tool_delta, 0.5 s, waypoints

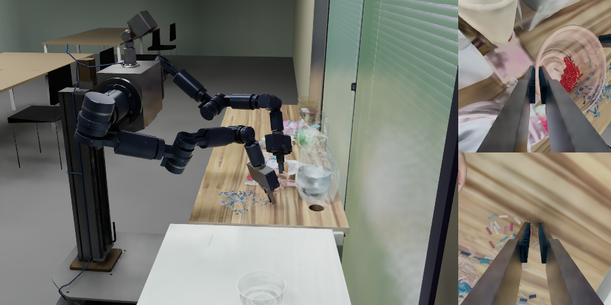R 174 829 1714, 34 94 8, 41 -7 -91, 11. L 232 789 1925, 9 89 -44, -58 -32 -75, 5. Camera 854, 0 34 94, 100 0 0

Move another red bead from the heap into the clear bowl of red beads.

R499494500507497503501 L500500500500500500495
